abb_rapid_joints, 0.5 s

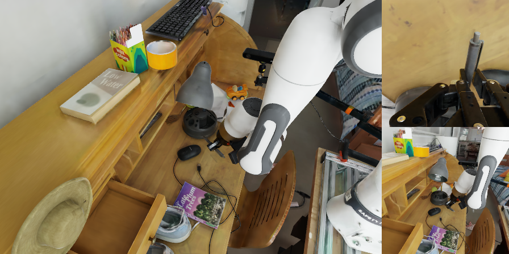R joints 9 29 -15 -149 4 199 21, 491 -89 64, 33 -16 -93, 47 88 1, 15. Camera 341 440 776, 30 -61 -74, -90 -44 0
MoveAbsJ [9.2,29.2,-14.7,-149.0,4.0,198.7,20.7], vmax, fine, tool0;
g_MoveTo 14.7;

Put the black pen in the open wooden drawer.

MoveAbsJ [10.4,25.5,-14.2,-151.2,5.1,196.8,21.7], vmax, fine, tool0;
g_MoveTo 0.0;
